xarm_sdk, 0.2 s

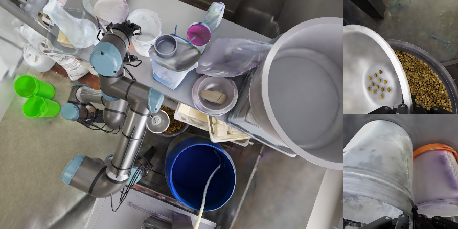R 591 153 641, 57 57 -59, -70 71 0, 7. L 344 -25 -259, 4 -14 -99, -9 99 -14, 5. Camera 413 -270 1187, 6 6 -100, 70 -72 0
right.set_servo_cartesian([590.9, 153.4, 640.5, -179.9, 54.0, -135.1])
right.set_gripper_position(65)
left.set_servo_cartesian([343.6, -24.5, -258.6, -172.0, 1.5, -174.4])
left.set_gripper_position(48)

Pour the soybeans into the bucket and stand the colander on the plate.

right.set_servo_cartesian([590.9, 153.4, 640.3, -179.9, 54.1, -135.1])
right.set_gripper_position(1)
left.set_servo_cartesian([336.9, -12.3, -247.2, -173.0, 0.7, -174.7])
left.set_gripper_position(0)
